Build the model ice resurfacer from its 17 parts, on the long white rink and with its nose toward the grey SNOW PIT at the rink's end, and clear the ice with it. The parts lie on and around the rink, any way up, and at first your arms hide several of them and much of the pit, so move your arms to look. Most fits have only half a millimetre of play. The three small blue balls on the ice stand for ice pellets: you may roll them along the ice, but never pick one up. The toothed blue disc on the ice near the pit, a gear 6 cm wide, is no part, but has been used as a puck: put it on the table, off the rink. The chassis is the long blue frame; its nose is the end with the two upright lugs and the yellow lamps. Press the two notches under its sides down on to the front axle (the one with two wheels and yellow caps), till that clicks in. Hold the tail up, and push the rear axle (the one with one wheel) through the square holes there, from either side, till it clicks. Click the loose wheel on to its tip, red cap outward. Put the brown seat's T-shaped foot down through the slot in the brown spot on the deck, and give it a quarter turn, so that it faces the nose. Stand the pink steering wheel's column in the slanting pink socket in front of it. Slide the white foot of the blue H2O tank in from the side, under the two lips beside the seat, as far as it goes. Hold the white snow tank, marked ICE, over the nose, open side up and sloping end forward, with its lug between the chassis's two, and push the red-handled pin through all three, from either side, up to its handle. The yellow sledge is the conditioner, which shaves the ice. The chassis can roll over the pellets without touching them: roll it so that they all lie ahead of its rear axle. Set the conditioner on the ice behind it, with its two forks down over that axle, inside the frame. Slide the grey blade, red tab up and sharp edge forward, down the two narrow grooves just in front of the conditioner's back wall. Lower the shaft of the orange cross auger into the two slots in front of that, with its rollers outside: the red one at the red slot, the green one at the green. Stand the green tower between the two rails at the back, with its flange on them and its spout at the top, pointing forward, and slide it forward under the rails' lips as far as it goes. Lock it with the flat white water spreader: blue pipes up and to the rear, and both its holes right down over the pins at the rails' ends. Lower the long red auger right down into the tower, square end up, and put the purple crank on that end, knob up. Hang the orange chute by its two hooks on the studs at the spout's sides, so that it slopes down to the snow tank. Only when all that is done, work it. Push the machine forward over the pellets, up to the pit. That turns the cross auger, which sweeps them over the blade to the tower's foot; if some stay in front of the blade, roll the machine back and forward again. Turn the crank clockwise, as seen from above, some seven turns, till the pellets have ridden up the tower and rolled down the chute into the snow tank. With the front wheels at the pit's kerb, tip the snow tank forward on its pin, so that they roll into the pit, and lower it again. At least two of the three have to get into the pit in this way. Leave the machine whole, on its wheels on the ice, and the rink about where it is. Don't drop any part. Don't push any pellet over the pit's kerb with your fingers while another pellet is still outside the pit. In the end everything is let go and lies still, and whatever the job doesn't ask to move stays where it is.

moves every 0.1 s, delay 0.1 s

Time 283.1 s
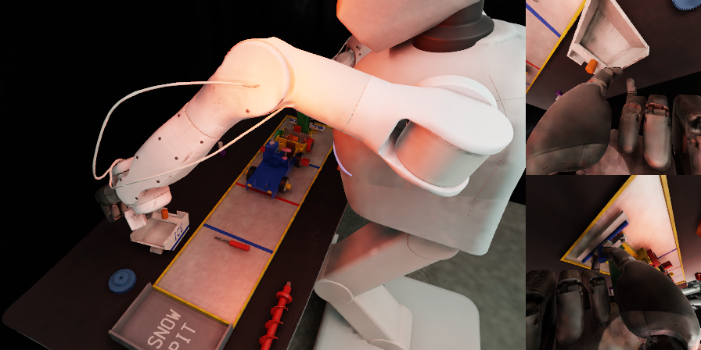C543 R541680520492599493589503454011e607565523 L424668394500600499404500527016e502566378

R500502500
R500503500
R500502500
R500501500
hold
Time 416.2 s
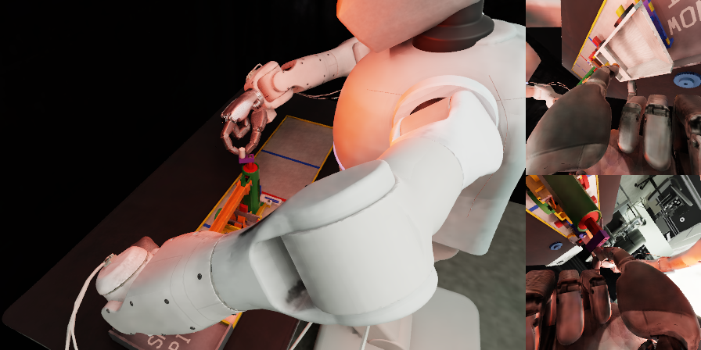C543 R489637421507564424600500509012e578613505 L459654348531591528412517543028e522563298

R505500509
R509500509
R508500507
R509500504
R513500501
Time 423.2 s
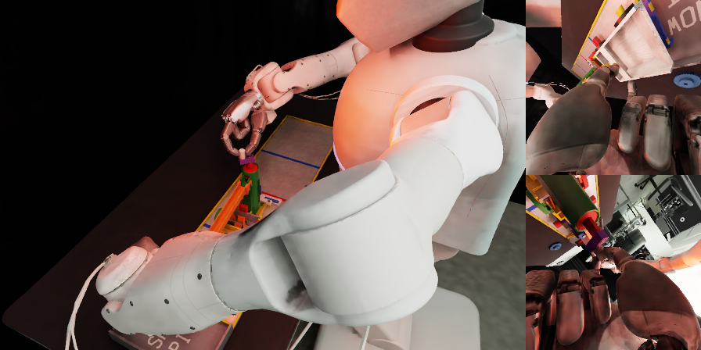C543 R489637419507564424600499509012e577613504 L459654348531591528412517543028e522563298

R502500511
R505500509
R509500509
R508500507
R509500504
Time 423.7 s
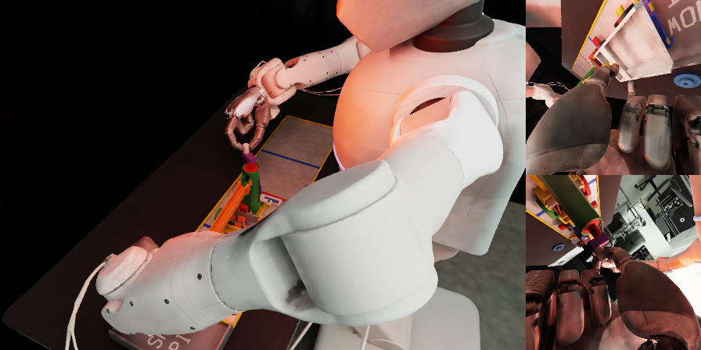C543 R492637424507564424600499509012e581612507 L459654348531591528412517543028e522563298

R513500501
R511500501
R509500497
R510500493
R508500494
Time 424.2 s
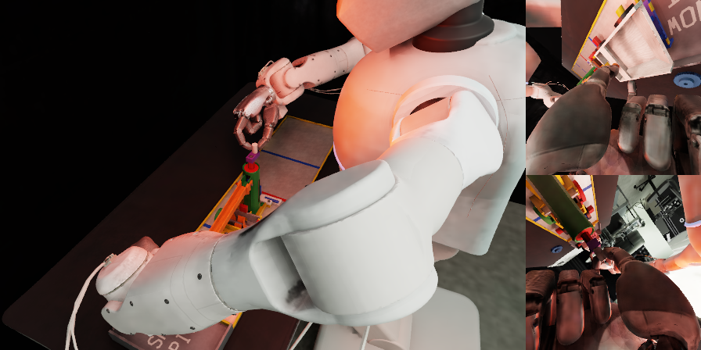C543 R497637423507564424600499509012e585612509 L459654348531591528412517543028e522563298

R504500492
R503500487
R503500489
R499500490
R495500488
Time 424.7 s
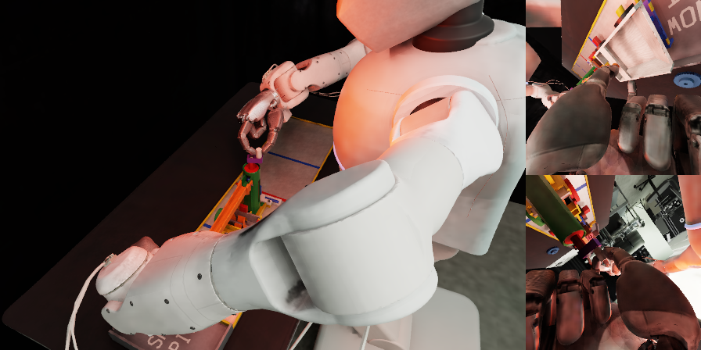C543 R499637418507564424600499509012e584613508 L459654348531591528412517543028e522563298

R495500490
R492500493
R488500494
R491500496
R491500500
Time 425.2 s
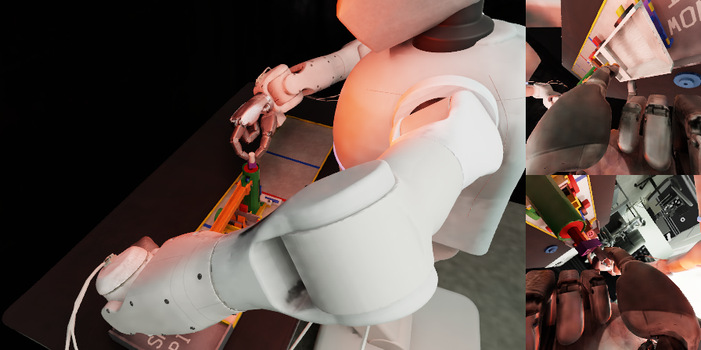C543 R494637414507564424600499509012e580615505 L459654348531591528412517543028e522563298

R488500503
R490500503
R493500506
R493500510
R495500509
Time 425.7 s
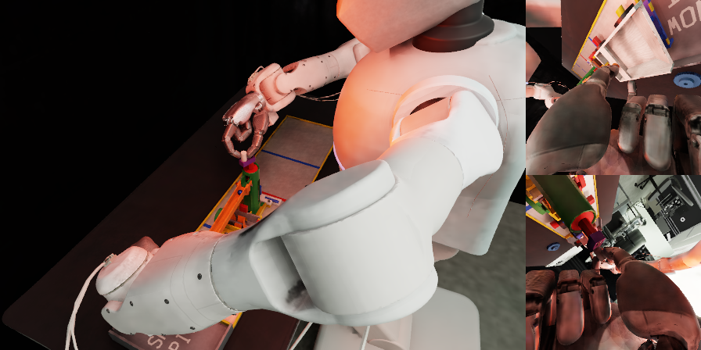C543 R489637416507564424600499509012e577614504 L459654348531591528412517543028e522563298

R499500511
R501500514
R501500511
R505500509
R509500509
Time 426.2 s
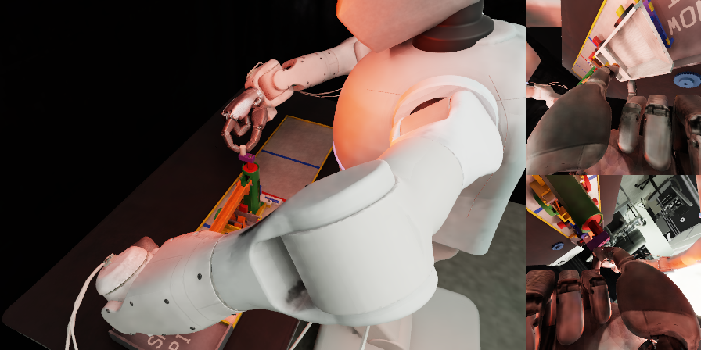C543 R489637422507564424600499509012e579613506 L459654348531591528412517543028e522563298

R508500508
R510500504
R513500501
R510500501
R509500497
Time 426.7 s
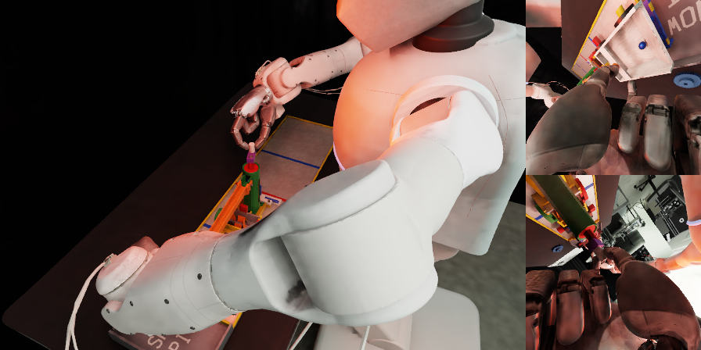C543 R495637424507564424600499509012e584612508 L459654348531591528412517543028e522563298

R510500493
R508500493
R505500491
R503500488
R502500489
